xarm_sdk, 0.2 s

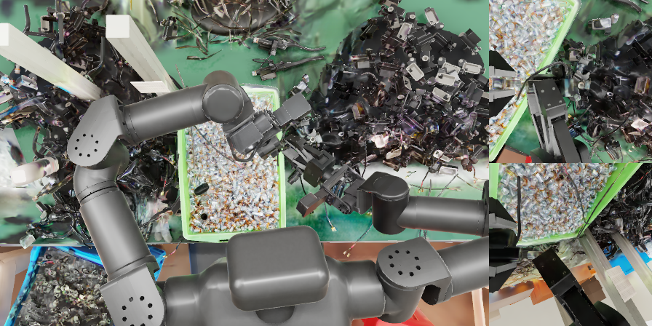R 303 -92 214, 68 65 -32, 53 -15 83, 40. L 304 -45 253, -7 -27 -96, -88 -44 19, 15. Camera 190 36 1321, 7 -1 -100, -8 -100 0
right.set_servo_cartesian([303.2, -91.7, 214.4, 111.1, -26.8, 123.9])
right.set_gripper_position(315)
left.set_servo_cartesian([304.2, -44.9, 252.7, 168.8, -12.1, -60.9])
left.set_gripper_position(120)

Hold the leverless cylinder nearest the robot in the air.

right.set_gripper_position(0)
left.set_servo_cartesian([303.4, -49.9, 251.6, 168.8, -12.0, -60.8])
left.set_gripper_position(0)
